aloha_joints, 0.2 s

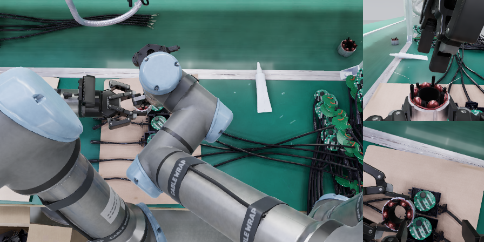R joints -37 -96 -121 -40 81 35, 445 76 126, 25 8 -96, 29 -96 0, 71. L joints -52 -113 -123 -97 36 157, 444 130 84, 9 -96 -26, -100 -9 0, 47. Camera 78 -7 973, 34 3 -94, 2 -100 -2
[-0.913, -1.966, -2.150, -1.699, 0.622, 2.747, 0.54, -0.643, -1.671, -2.116, -0.707, 1.422, 0.608, 0.81]

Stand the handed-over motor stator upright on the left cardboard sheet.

[-0.674, -1.997, -2.080, -1.849, 0.839, 2.893, 0.08, -0.754, -1.711, -2.159, -0.561, 1.567, 0.045, 0.62]
